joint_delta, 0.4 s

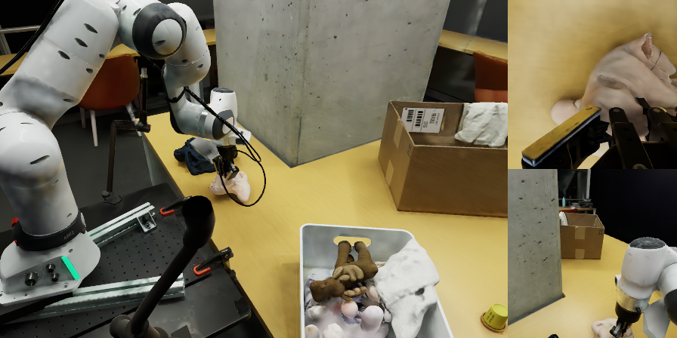R joints 10 43 13 -116 -21 156 31, 517 245 64, -2 0 -100, -15 99 1, 17. Camera 116 -721 803, 39 74 -55, 88 -47 0

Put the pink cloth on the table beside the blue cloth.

R524520478508485522520483
